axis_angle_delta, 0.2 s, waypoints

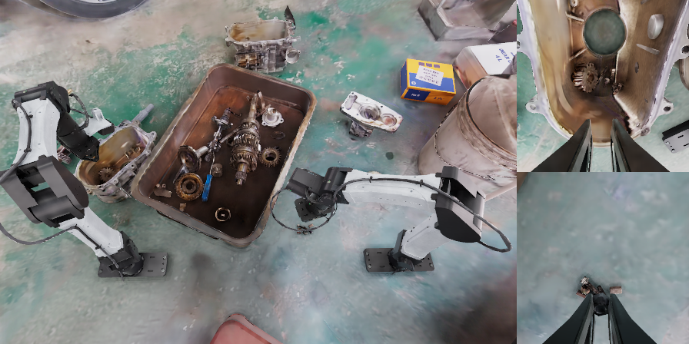R 134 -129 67, 6 12 -99, 32 -94 -9, 15. L 288 513 179, -1 0 -100, -58 -81 1, 18. Camera -170 23 928, 47 0 -88, -2 -100 0

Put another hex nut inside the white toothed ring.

right position: 5.3 -9.2 0.4; rotation: -0.64 0.51 0.58 0.5; gripper: 0.0
left position: 0.0 0.0 0.0; rotation: 0.01 0.88 -0.48 0.5; gripper: 1.7
